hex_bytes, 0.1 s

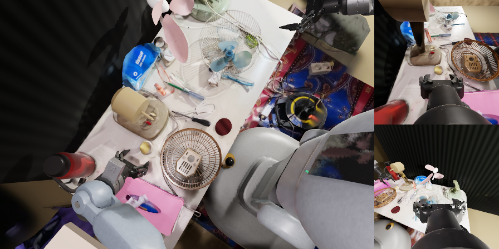R 307 808 500, -79 59 18, 22 1 97, 103. L -178 1000 45, 25 87 42, 86 0 -50, 80. Camera 1071, 0 99 16, 100 0 0

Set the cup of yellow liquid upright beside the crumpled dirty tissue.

80080080080080080000080B7F082C8008008003A5
